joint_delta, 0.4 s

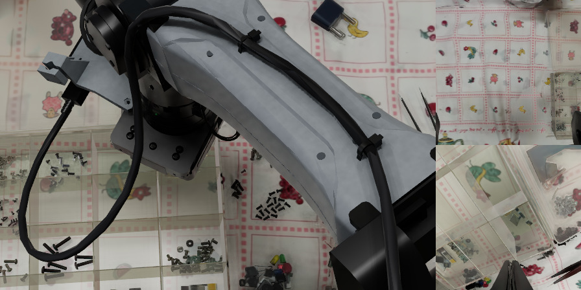R joints 35 108 87 -70 0 -27, 287 -31 95, 0 -1 -100, 88 -47 0, 3. L joints 13 78 97 -84 5 12, 276 278 294, 45 1 -89, 0 -100 -2, 98. Camera 15 -52 825, 34 -1 -94, -4 -100 0

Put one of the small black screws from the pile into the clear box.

R566593624467500425498
